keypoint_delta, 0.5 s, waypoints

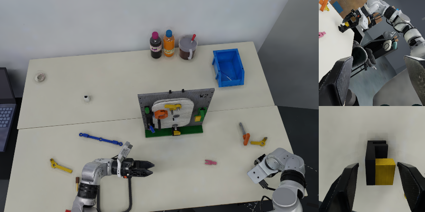R 378 965 190, 0 100 -1, -56 1 83, 47. L -50 838 169, 100 -2 -6, -5 -84 -54, 61. Camera 1017, -2 90 44, 100 2 0

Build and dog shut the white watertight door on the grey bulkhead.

R500500499484500526517500478 L500500500500496497501504502
